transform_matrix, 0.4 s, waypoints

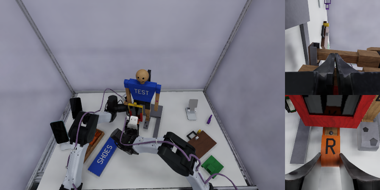R 364 27 70, 92 -23 -31, -24 -97 0, 31. L 478 -3 113, 23 -97 -11, -1 -12 99, 0. Camera -79 -18 836, 69 -1 -72, -2 -100 0
right matrix: 0.300 -0.236 0.924 0.364 -0.070 -0.972 -0.225 0.027 0.951 0.003 -0.308 0.070; gripper: 0.031
left matrix: 0.972 -0.009 0.234 0.478 0.231 -0.119 -0.966 -0.003 0.037 0.993 -0.113 0.113; gripper: 0.000

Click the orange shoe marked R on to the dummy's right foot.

right matrix: 0.251 -0.242 0.937 0.385 -0.066 -0.970 -0.233 0.022 0.966 -0.003 -0.260 0.073; gripper: 0.000
left matrix: 0.971 0.019 0.239 0.474 0.239 -0.128 -0.963 -0.002 0.012 0.992 -0.128 0.111
